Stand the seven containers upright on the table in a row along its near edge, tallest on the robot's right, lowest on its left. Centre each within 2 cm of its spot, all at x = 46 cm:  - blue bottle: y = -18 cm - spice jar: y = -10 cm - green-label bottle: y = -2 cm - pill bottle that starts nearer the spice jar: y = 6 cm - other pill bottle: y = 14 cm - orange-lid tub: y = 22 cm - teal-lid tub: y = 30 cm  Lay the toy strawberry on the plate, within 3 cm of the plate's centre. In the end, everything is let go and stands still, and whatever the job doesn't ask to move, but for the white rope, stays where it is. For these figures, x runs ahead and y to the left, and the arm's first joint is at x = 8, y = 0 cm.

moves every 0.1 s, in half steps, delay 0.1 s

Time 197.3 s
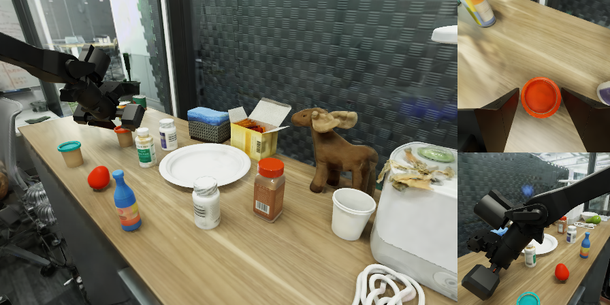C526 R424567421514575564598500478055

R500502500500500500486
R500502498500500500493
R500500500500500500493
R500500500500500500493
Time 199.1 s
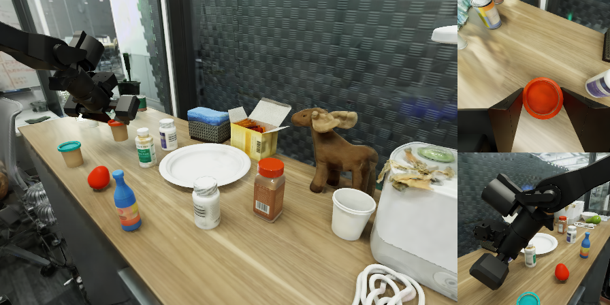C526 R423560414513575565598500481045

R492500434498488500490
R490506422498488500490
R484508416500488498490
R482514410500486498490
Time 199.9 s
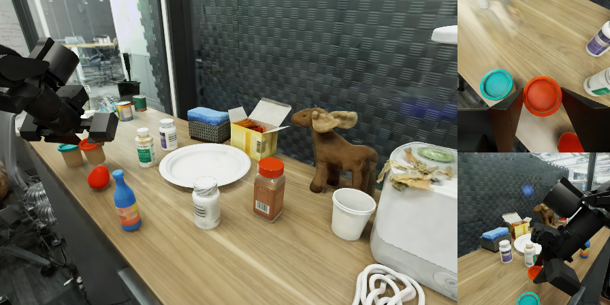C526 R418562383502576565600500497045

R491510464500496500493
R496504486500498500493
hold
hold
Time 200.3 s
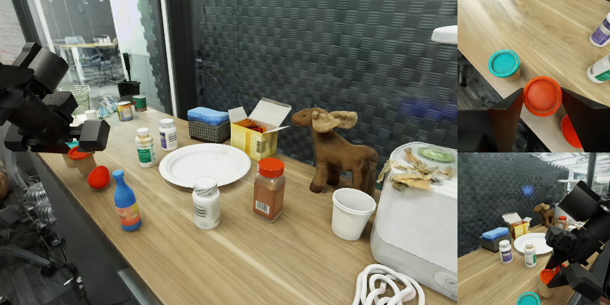C526 R416563377499575566600500501045

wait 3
R502508502
R502516502
R502518500
R500516500
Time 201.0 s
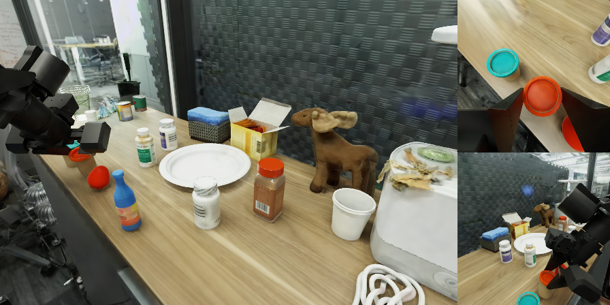C526 R416565377499575566600500501045

R500512500
R500512498
R500510498498500498522
R498510496498500500522
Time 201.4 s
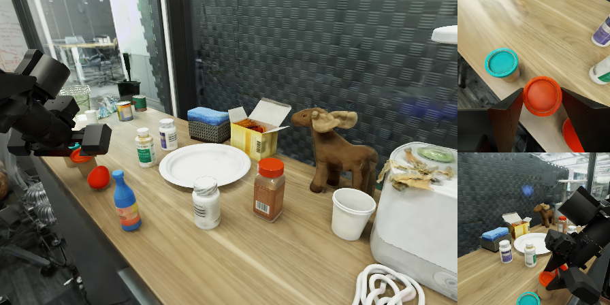C526 R416566378500574567600500501049

R498508496498500500514
hold
hold
hold
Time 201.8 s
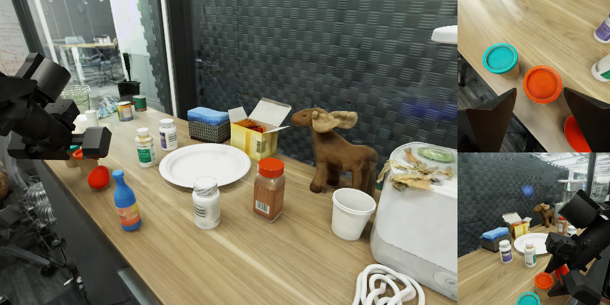C526 R416567377500575566600500501065

hold
R500492498
R500484494
R506468486
R510456480
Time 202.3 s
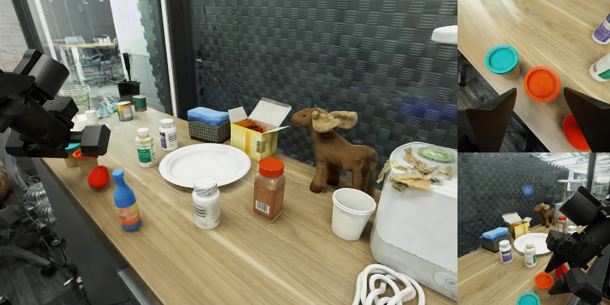C526 R417564376500575566600500501065

R513452478
R513456478
R508476486
R502492496
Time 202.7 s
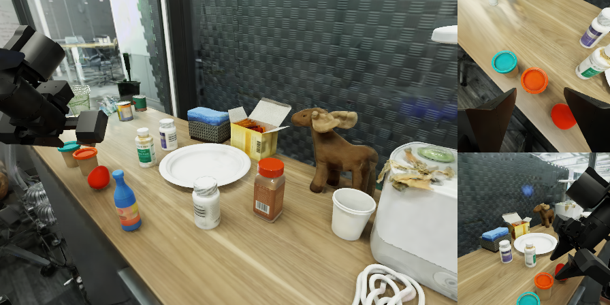C526 R419557373500575566600500501065

hold
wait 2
R525518477498502500500
R572548432498506500500
R580558416498508500500
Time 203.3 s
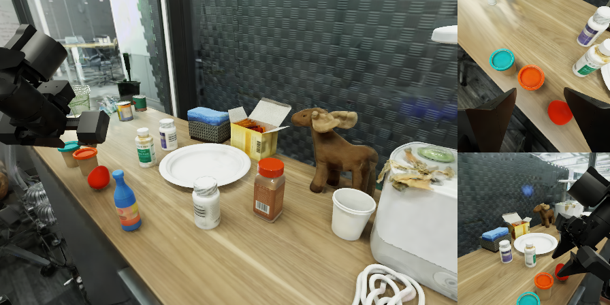C526 R425560367501576565600500499065

R543534449
R508506488
hold
hold
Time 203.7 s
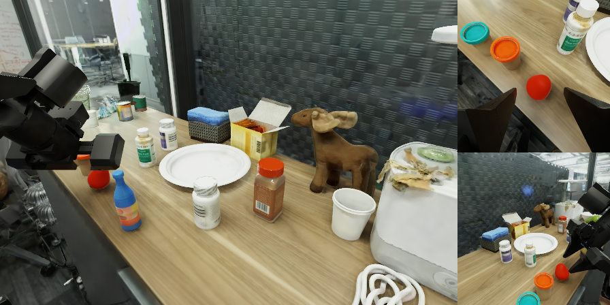C526 R430564360502576565600500497065

hold
R498500502500506500500
R498500502498516500500
R496502502498530502500
R496504500498540502500
R494500500502544502500
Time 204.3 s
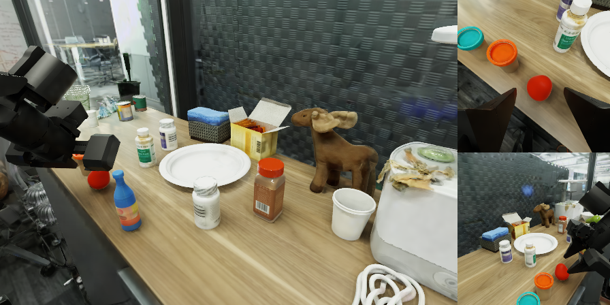C526 R429564361513577563598500480065

R496498500504538502500
R498498498504526500500
R500500498502512500500
hold
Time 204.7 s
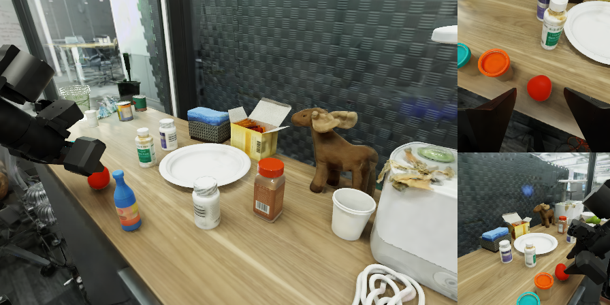C526 R429564361525575561592500462065

hold
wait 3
R502512504
R504522510
R504528510498498500500
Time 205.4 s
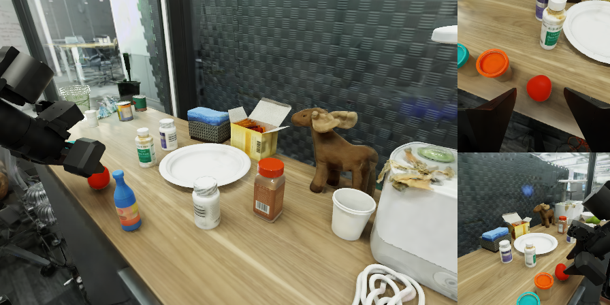C526 R429565361526575561592500461065

R504524510
R504524510
R504526512
R504528512
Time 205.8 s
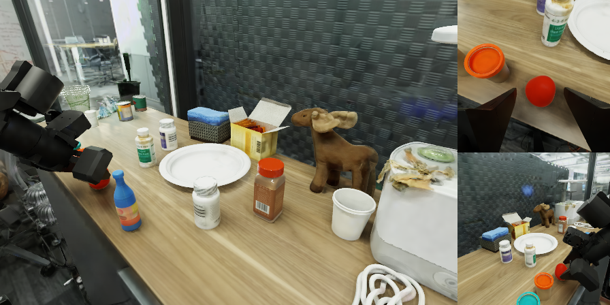C526 R430570363525575561592500462065

R502520508
R502516506500500500490
R504516508500500500490
R502512506500500500473
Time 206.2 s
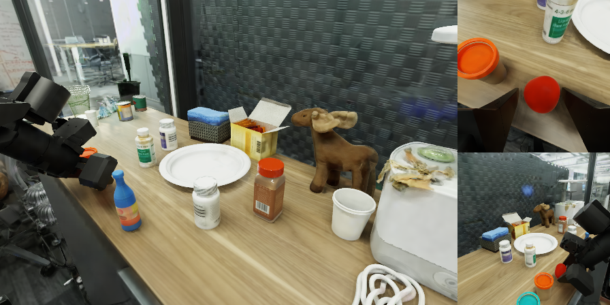C526 R431575365525576560592500462050

R500504502500500500481
R500500500500500500486
R502500500500500500494
R500500500500500500494
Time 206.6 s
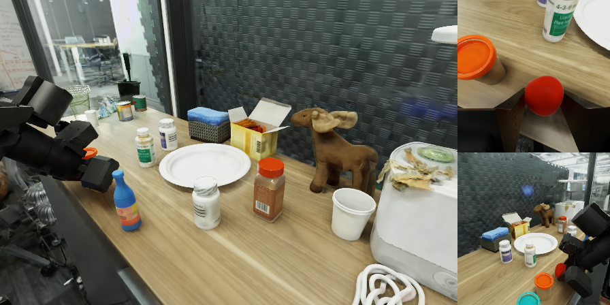C526 R431575365525576561592500462038

R500500500500500500494
R506488502500502500504
R516476504
R534458511500508500500
R552444517500510500500
R569434520500514500500
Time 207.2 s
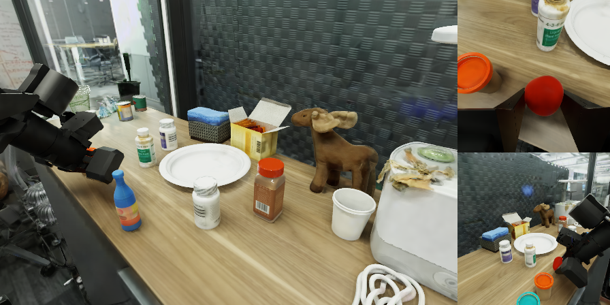C526 R435570367527576560591500459038

R577432524502514500500
R581432524502516500500
R583432524500514500500
R583434526500512500500
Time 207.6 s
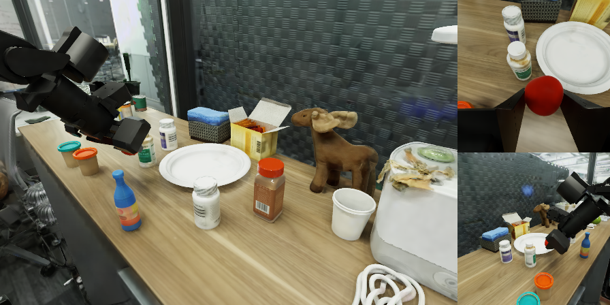C526 R451557372533575557586500450038

R583434526500512500500
R573444522500512500500
R562450518500510498500
R534472511
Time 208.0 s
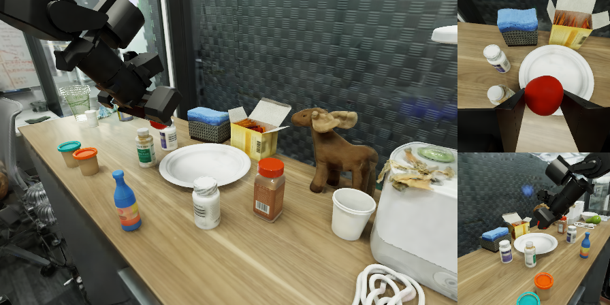C526 R466545377537575554582500443038

R512490504
hold
hold
hold
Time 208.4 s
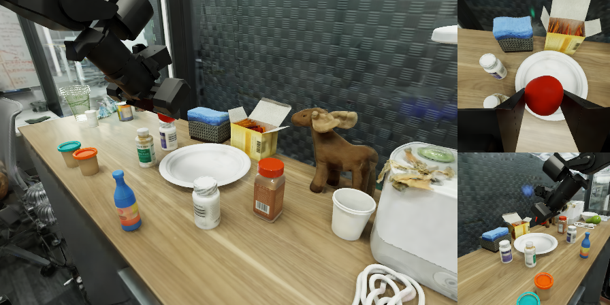C526 R469543378538575553581500442038

hold
R512514506
R540554519500504500500
R573598530500508500500
R585624532500510500500
R577622522502510500500
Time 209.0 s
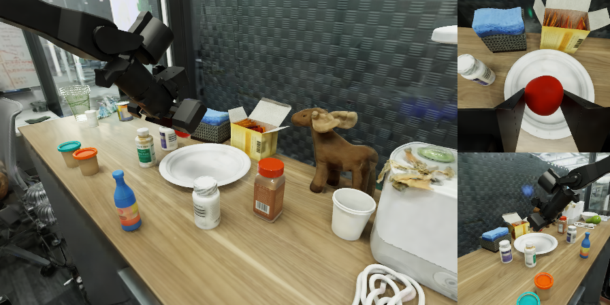C526 R480560383541576551579500438038

R552584513502506500500
R522536505
R504502502
R500496502
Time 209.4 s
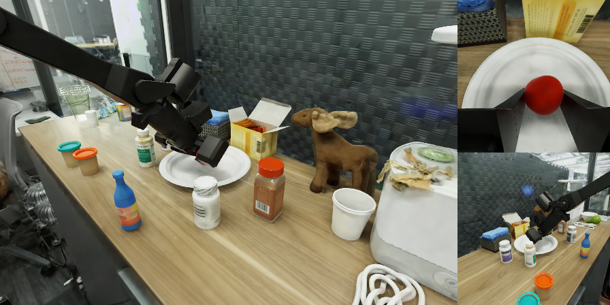C526 R487571384542575550576500436038

hold
hold
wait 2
R500506500
R498516500
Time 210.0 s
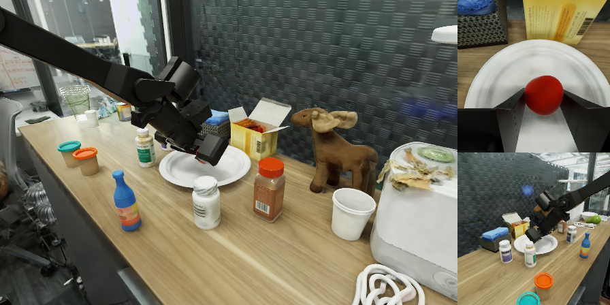C526 R487571384542575551577500436038

R498520500
R498518500
R500512500
R500510500
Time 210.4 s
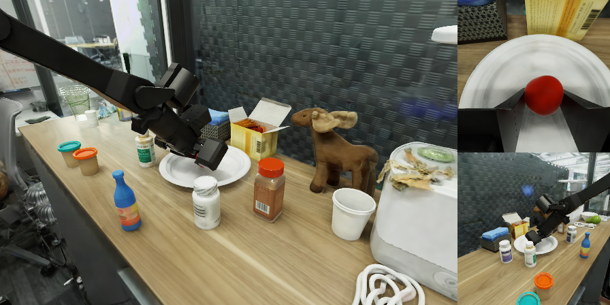C526 R486574384542575551577500436038

R500506500500500500523
R500504500498500500523
R500502500498500500515
hold
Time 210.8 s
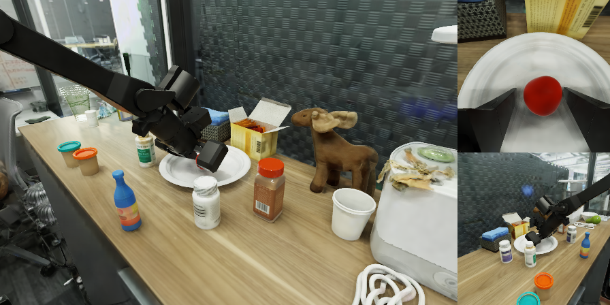C526 R486575384542575551577500436060

hold
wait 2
R500488498
R500476498
R500452498
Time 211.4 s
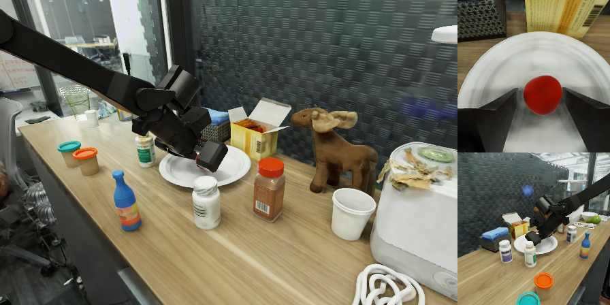C526 R486574384542576550577500436060

R500436498
R500418494
R498414490
R496414482502502500500
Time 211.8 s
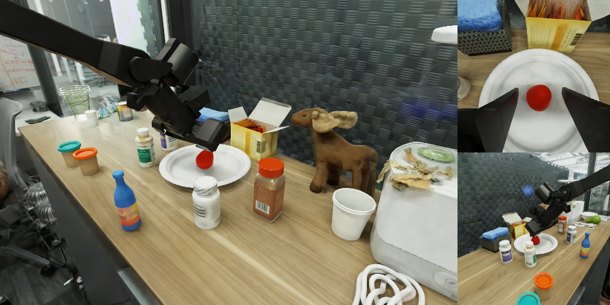C526 R486559383542576550577500436060

R495416478
R497428472500504500506
R499438470500504500506
R500466482
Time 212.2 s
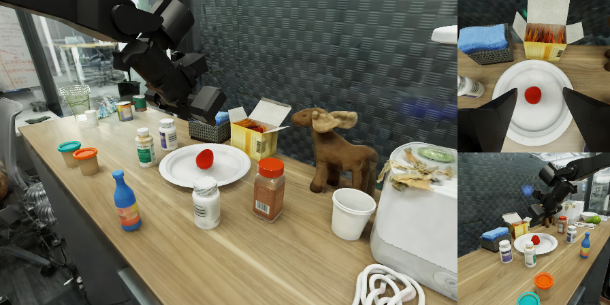C526 R486545379543575550576500435064

R500488494
hold
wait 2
R520504482500506500500
R568512428500520500500
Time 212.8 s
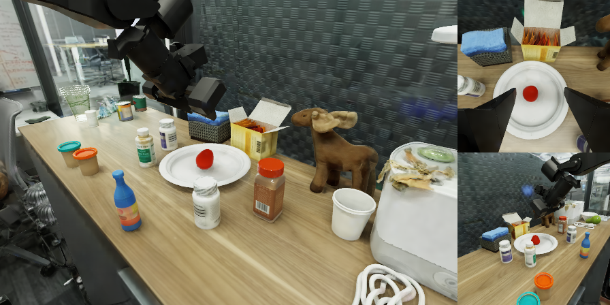C526 R487542377544575549575500434066

R619522363500536500500
R640528323500544500500
R618526325500542500500
R573516376500528500500
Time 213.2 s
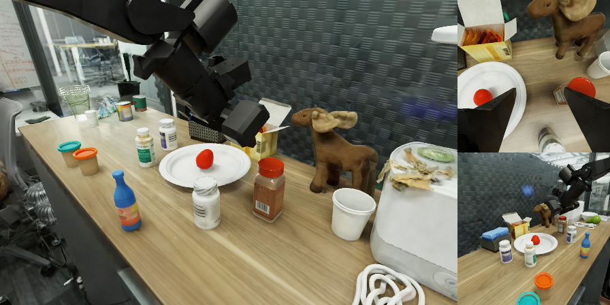C526 R508547350554575538557500418066

R529506447500512500500
R504500492
R496500504
hold
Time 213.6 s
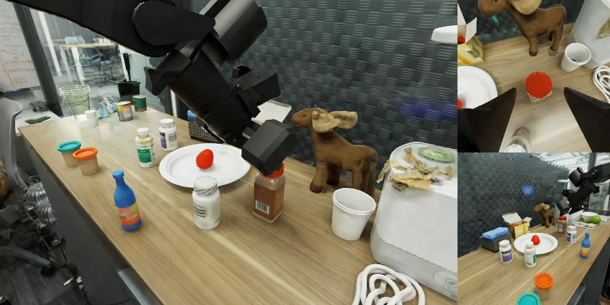C526 R515548339557575532549500413066

hold
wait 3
R508510504
R514518506
R514520508
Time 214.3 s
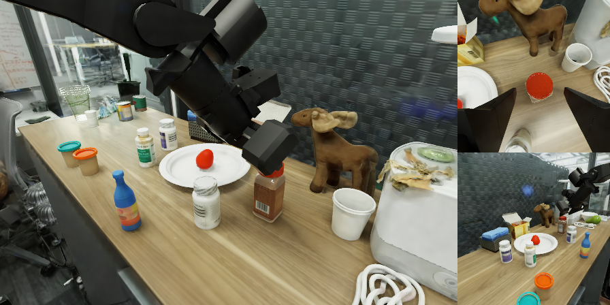C526 R515549340557575532549500413066

R514520508
R516522510
R510518508
R508512506500500500489
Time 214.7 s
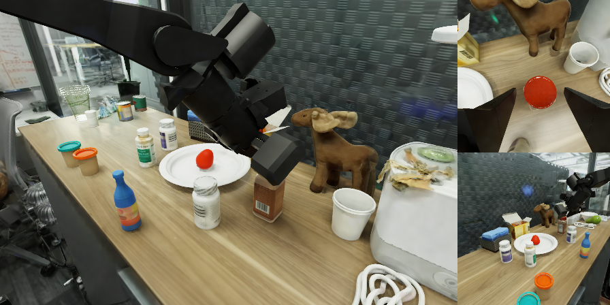C526 R518554341557575532549500413066

R506508506500500500489
R506506502500500500475
R502504500500500500479
R500502500500500500485
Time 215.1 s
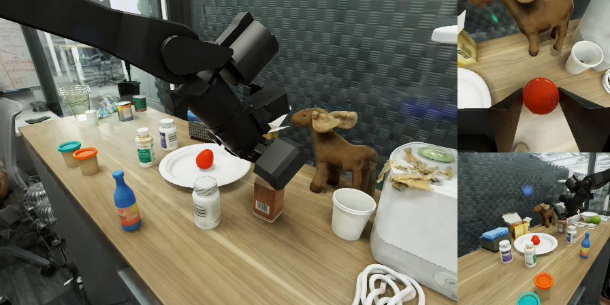C526 R519555342557575532549500413042

R500500500500500500493
R500500500500500500493
R500500500500500500493
R496488494
R494476486
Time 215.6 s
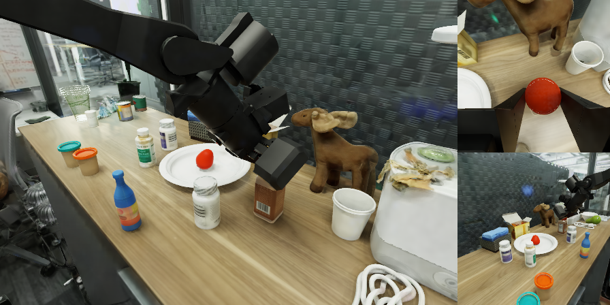C526 R519555342557575532549500413039

R479458468500504500490
R469444451500506500490
R458438435500508500490
R454434427500510500490
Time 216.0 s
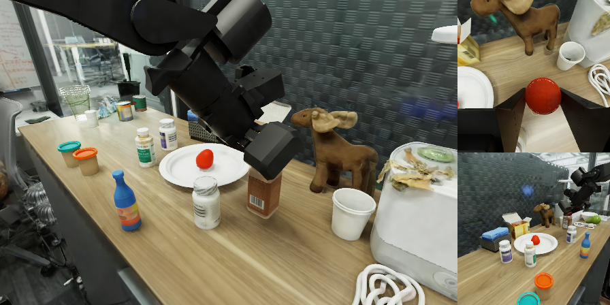C526 R514546335558575531547500412038

R454434423500512500490
R452434423500510500490
R456444431500510500490
R463452439500510500490
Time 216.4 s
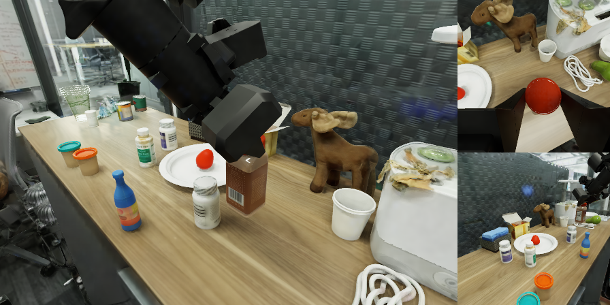C526 R505531318561575526539500408038

R477474469
R492492488
hold
hold
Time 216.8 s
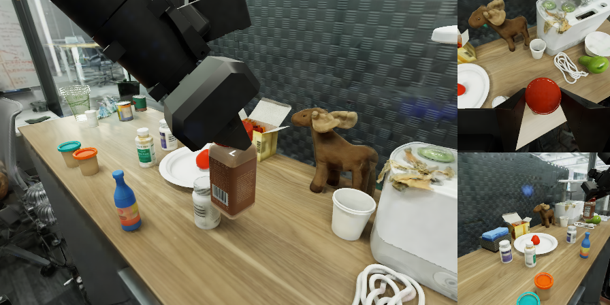C526 R502528314561575524537500407038

hold
R496504504
R482516512500496500490
R463536523500490500490
R445554529500488500490
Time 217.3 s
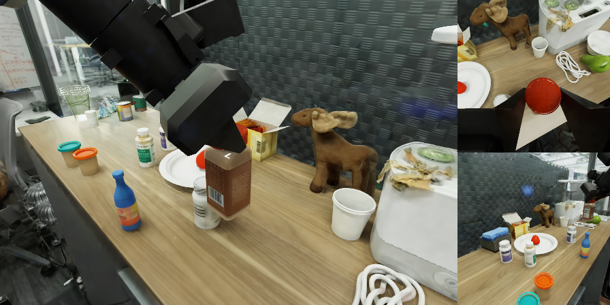C526 R500530315561575525538500408038

R431564530500486500490
R421572528500484502490
R421572522500484502490
R426566516500486500490
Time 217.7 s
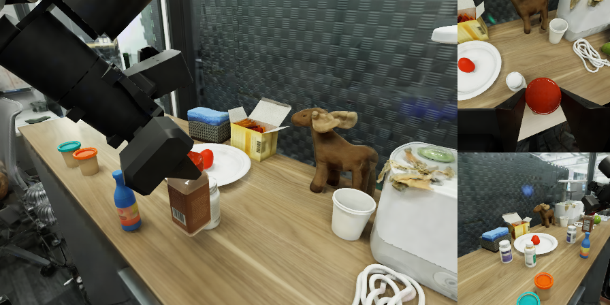C526 R486542320558575531547500412038

R438554509500490500490
R460532505500494500490
R484514500
R496502500
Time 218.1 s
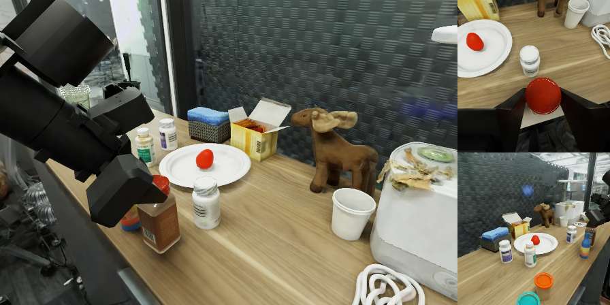C526 R475551322556575535553500415038

hold
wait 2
R500508502
R502516502
R502518500
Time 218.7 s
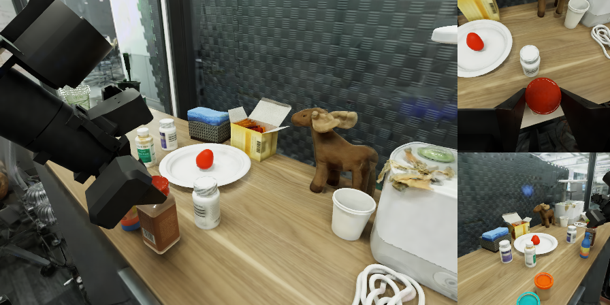C526 R475552322556575535553501415038

R500516500
R500512500
R498510500
R500506500500500500522
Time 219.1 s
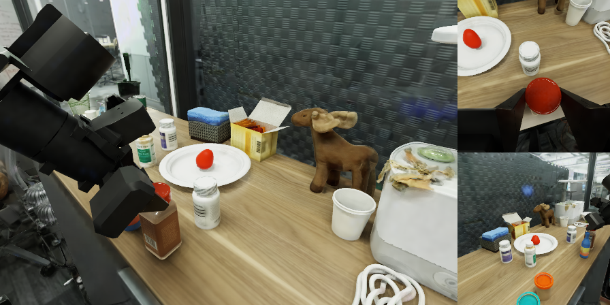C526 R475555322556575535553501415038

R498504500498500500522
R500500500500500500516
hold
hold
